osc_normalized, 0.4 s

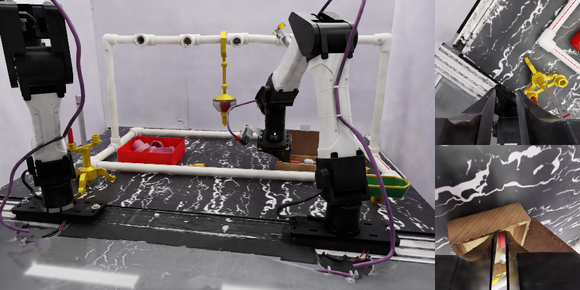R 388 -210 21, 39 -2 -92, 92 -3 39, 11. L 139 426 260, 44 35 -83, 61 -79 -1, 29. Camera -589 -155 383, 94 15 -31, 16 -99 0

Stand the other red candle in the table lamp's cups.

[0.032, 0.106, 0.205, 0.070, -0.157, -0.044, 1.00, 0.000, 0.000, 0.000, 0.000, 0.000, 0.000, 0.36]
